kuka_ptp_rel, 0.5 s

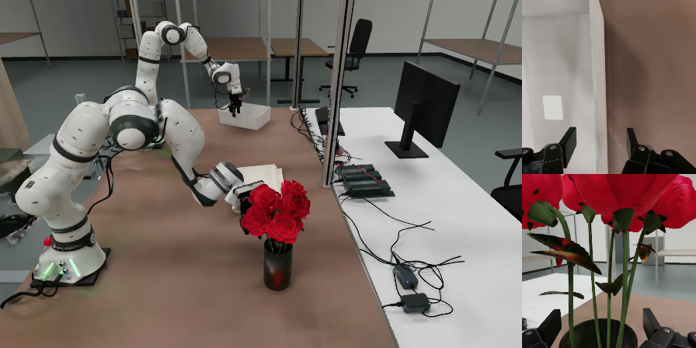R joints -4 40 23 -113 -108 83 148, 664 -595 199, 45 -90 0, -90 -45 -1, 87. L joints 14 15 10 -130 5 150 48, 505 776 99, 5 11 -99, -48 -87 -12, 55. Camera 594 -1415 886, 3 87 -50, 100 -4 0

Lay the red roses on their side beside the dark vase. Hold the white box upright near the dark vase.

R: PTP_REL {A1 -0.67, A2 0.27, A3 -0.07, A4 0.33, A5 -0.77, A6 0.22, A7 -0.27}
L: PTP_REL {A1 0.17, A2 1.01, A3 -0.16, A4 0.19, A5 -0.11, A6 0.81, A7 0.04}
L: GRIP(55.0)
